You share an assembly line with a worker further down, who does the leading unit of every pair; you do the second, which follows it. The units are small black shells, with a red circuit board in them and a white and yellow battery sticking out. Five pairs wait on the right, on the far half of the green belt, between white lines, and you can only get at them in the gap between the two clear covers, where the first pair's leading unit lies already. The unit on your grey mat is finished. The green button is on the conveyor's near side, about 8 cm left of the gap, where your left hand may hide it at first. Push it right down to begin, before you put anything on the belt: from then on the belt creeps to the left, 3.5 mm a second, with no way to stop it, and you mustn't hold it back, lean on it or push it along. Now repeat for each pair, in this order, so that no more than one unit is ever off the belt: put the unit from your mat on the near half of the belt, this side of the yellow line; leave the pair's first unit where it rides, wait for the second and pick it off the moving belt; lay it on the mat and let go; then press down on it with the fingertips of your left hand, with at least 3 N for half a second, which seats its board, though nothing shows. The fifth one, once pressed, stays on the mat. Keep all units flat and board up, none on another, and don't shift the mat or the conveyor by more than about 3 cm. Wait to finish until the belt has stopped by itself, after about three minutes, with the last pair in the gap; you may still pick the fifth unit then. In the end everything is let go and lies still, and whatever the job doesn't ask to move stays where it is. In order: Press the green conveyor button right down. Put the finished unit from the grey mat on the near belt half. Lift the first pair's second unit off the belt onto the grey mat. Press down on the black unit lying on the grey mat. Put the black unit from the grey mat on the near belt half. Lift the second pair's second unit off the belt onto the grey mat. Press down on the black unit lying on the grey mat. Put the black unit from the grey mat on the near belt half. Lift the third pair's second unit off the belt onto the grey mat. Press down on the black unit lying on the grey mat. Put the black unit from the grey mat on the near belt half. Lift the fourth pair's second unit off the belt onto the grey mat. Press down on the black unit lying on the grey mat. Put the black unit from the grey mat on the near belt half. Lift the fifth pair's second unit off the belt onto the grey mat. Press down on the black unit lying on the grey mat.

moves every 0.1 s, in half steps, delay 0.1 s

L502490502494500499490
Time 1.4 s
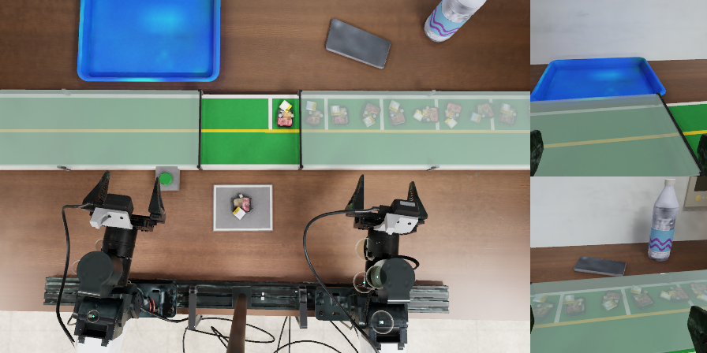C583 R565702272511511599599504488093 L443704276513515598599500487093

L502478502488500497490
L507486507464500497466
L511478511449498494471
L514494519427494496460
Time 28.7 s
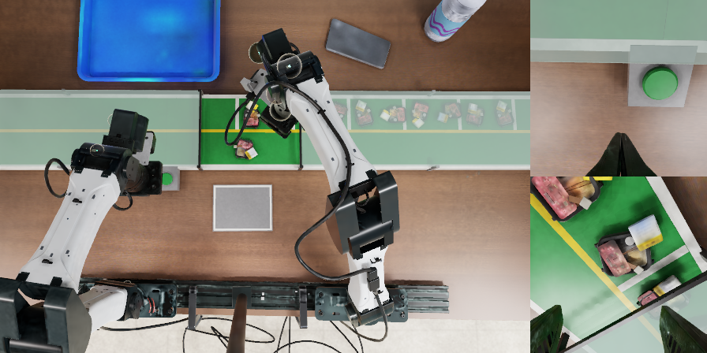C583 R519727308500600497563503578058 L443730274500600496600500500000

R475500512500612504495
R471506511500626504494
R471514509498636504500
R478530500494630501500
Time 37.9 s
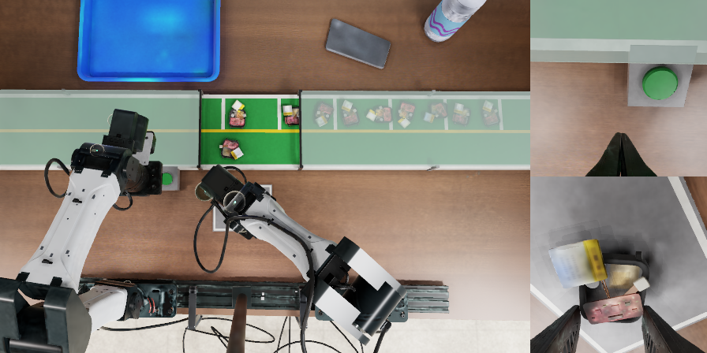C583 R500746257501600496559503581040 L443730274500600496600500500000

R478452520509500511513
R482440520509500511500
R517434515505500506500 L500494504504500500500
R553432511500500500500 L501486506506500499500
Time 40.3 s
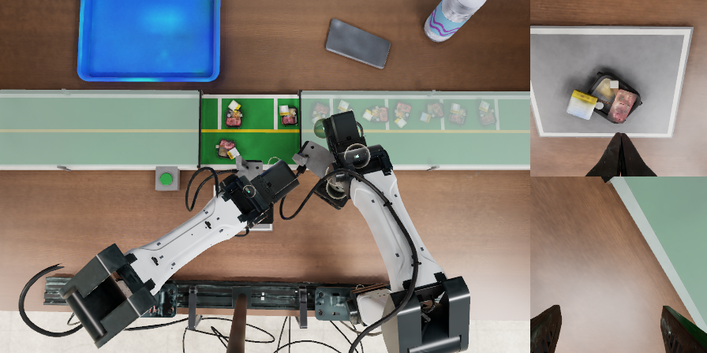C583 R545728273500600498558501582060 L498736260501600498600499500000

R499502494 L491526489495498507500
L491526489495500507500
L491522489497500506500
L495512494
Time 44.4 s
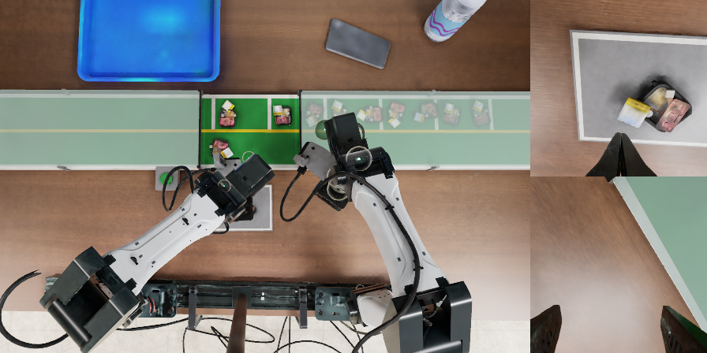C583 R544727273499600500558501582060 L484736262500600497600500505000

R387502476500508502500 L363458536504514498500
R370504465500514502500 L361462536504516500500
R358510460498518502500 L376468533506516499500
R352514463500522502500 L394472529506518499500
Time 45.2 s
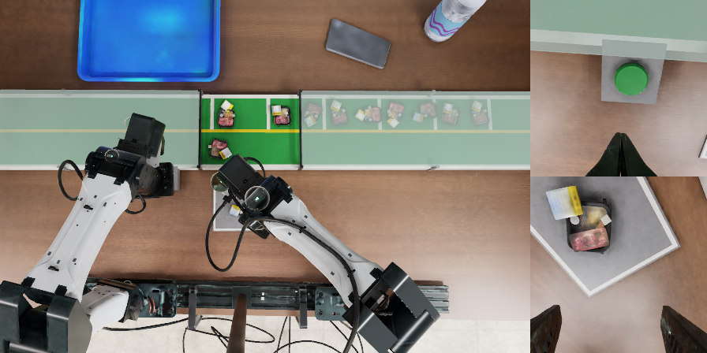C583 R507732258500600497558502581060 L448730273501600498600500505000

R465536491500514498500 L478502498498510500500
R476530498500510500500 L484506495496506500500
R486526499500508498500 L489506493496506500500
R492526497 L492504495
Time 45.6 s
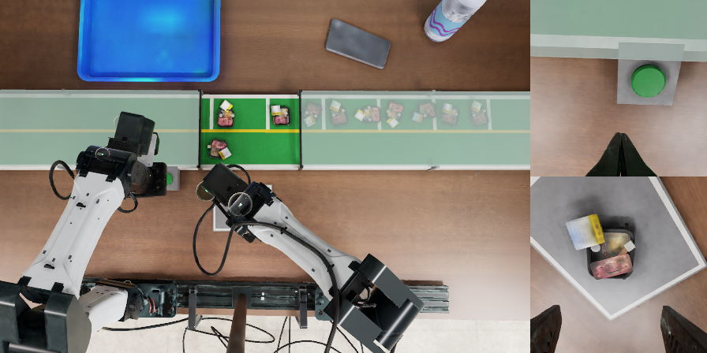C583 R502736257499600497563502578060 L446730273500600497600500501000

R493522495 L492500497
R495518494 L492498499
R494516497 L492498499
R494516497 L494498499
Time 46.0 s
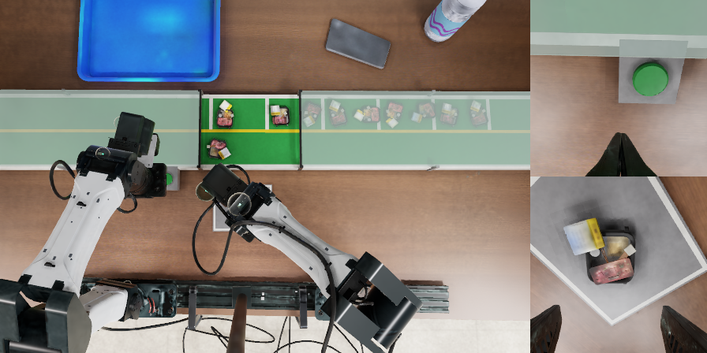C583 R502737257499600497564502577060 L445731273500600496600500500000

R494516497 L496498498
R494514497
R496512496
R498506500
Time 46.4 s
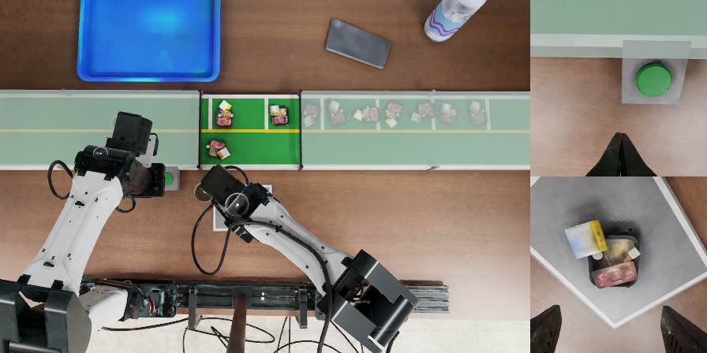C583 R501739257500600497564502577060 L445731273500600496600500500000

hold
hold
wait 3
R500506502500492500495
R500514504500486500495
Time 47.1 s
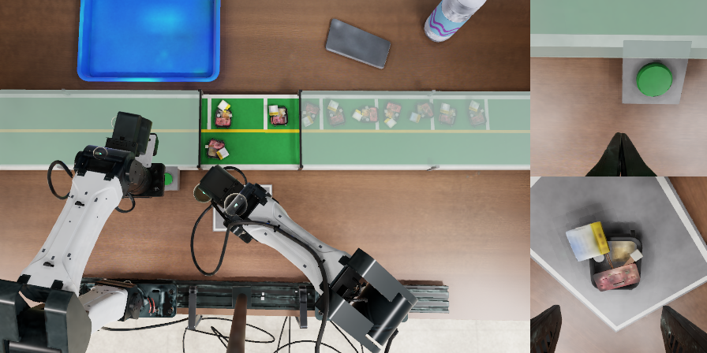C583 R501739256500600497564502576060 L445731273500600496600500499000

R502524504500482500500
R504532504500480498500
R508530501498484498500
R508526501498486498500
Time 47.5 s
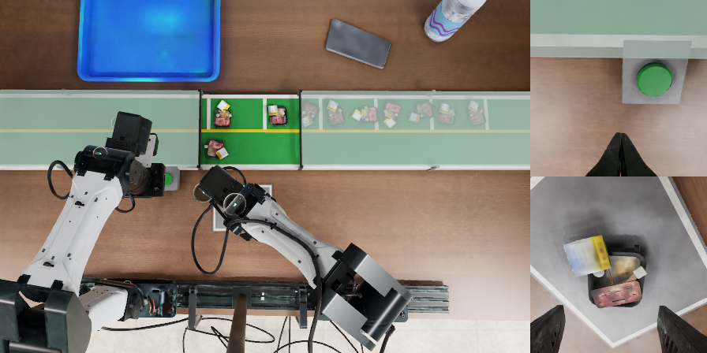C583 R500743257500600497560502580056 L445731273500600496600500499000

R506518499500490498500
R504512500500492498500
R504508500
R504504502
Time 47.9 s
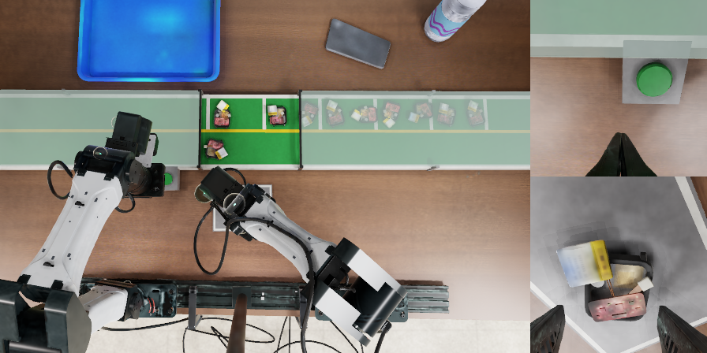C583 R500746257500600497557502582056 L445731273500600496600500499000

R506502501
R506502503
R504500504
R504500502
hold
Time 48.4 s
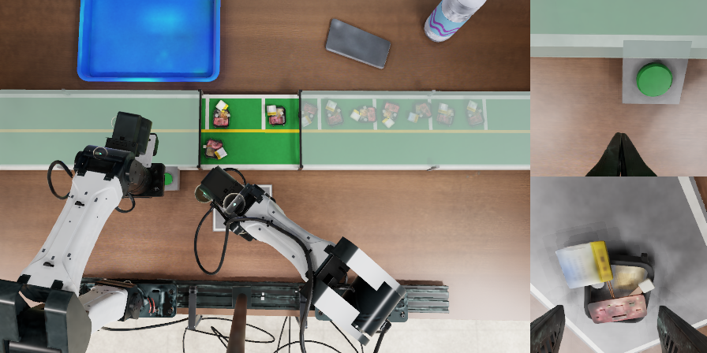C583 R500747257500600497557502582056 L445731273500600496600500499000

hold
hold
hold
R502500500500500500472
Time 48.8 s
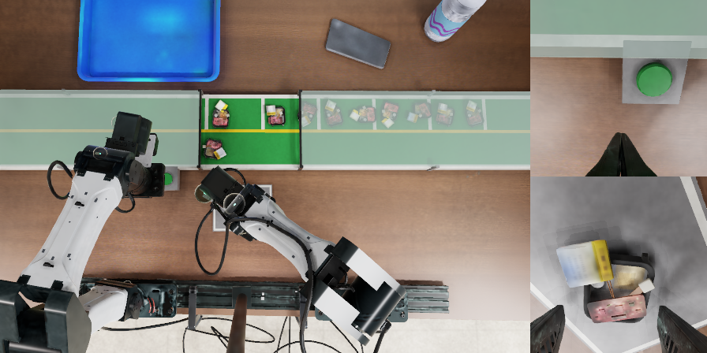C583 R500747257501600497555502583056 L445731273500600496600500499000

R500500500500500500472
R500500500500502500487
R500500500500502502491
R500500500500502502491
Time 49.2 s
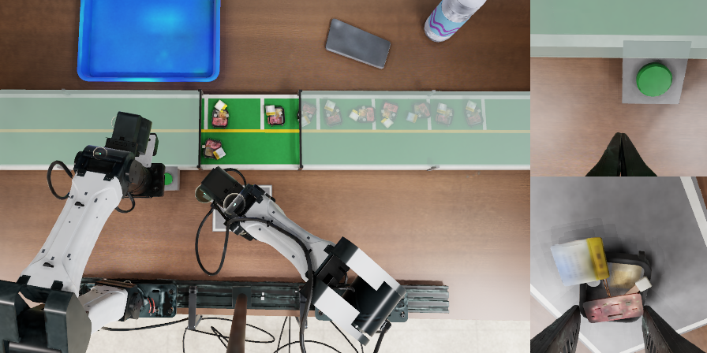C583 R500747257501600497555502583037 L445731273500600496600500499000

R500498500500502502491
R487482511505502506490
R476466520509500511490
R476452520509500511490
R478438520509500511490
R483418538507502509490
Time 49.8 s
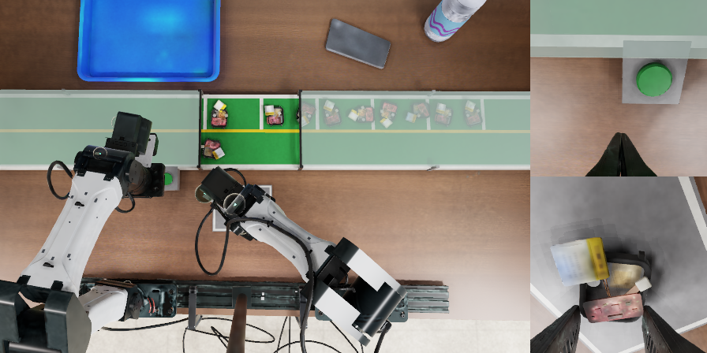C583 R500747257501600497555502583037 L445731273500600496600500499000

R487406557505502506490
R489410607505502508490
R493420645507502509490
R500458655507500505490
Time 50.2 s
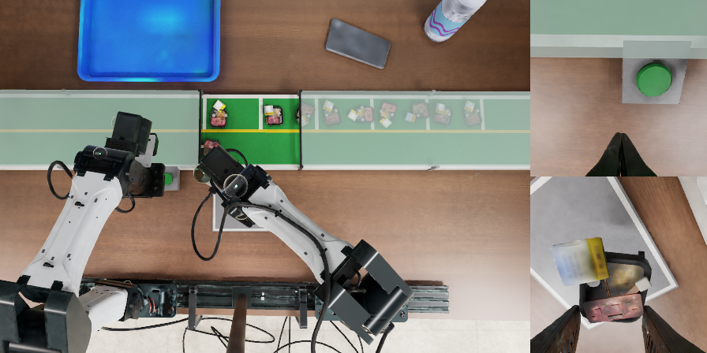C583 R501734267500600498558502581037 L445731273500600496600500499000

R505490644
R502510608502494500490
R499518580502494502490
R502522540498494500490
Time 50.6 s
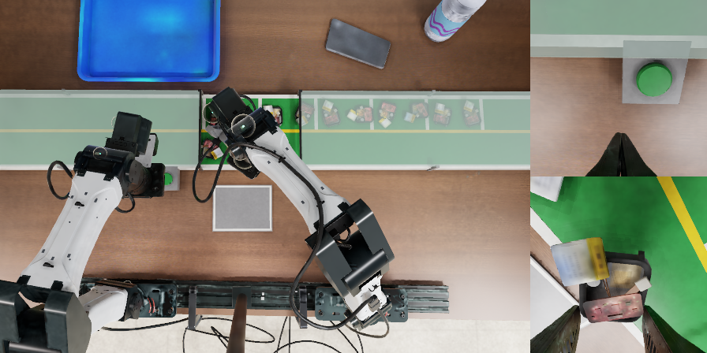C583 R502734289499600499560501580037 L445731273500600496600500499000

R505528516496494498490
R503520508
R499512508
R501508506
